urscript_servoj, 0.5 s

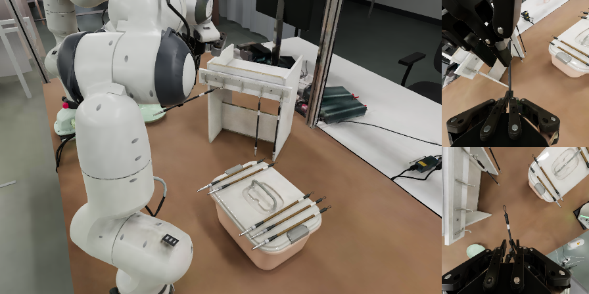R joints 38 6 13 -95 6 101 88, 343 -39 397, -10 7 -99, -59 -81 0, 28. L joints -30 9 -48 -115 52 114 -71, 304 -3 316, 64 6 -77, -37 -85 -37, 6. Camera -12 -938 878, 36 70 -62, 89 -46 -1
servoj([0.6715, 0.1103, 0.2343, -1.6606, 0.1070, 1.7673, 1.5368]) # right
rq_move(174) # right
servoj([-0.5250, 0.1593, -0.8377, -2.0003, 0.9094, 1.9979, -1.2470]) # left
rq_move(237) # left

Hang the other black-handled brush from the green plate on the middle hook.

rq_move(173) # right
servoj([-0.5350, 0.1664, -0.8329, -1.9911, 0.9041, 1.9917, -1.2376]) # left
rq_move(255) # left
